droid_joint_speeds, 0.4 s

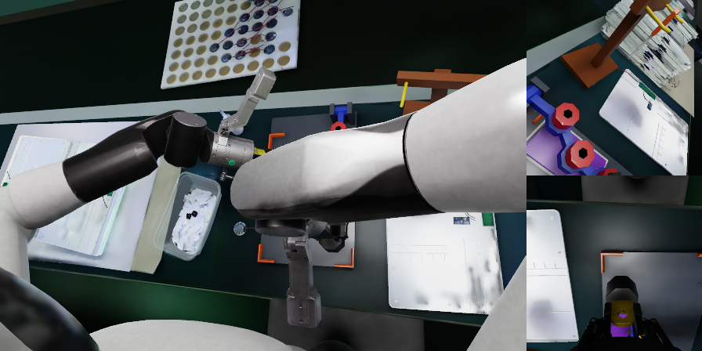R joints 116 23 -128 -123 7 -1 55, 251 -64 113, 0 -1 -100, -3 100 -1, 26. L joints -68 41 93 -94 -95 35 -13, 378 -32 98, 1 -77 -63, -71 -45 54, 0. Camera 145 -199 773, 29 36 -89, 11 -93 -34

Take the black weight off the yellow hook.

[0.07, 0.43, -0.06, -0.15, -0.19, -0.21, 0.12, 1.00, 0.00, 0.00, 0.00, 0.00, 0.00, 0.00, 0.00, 1.00]
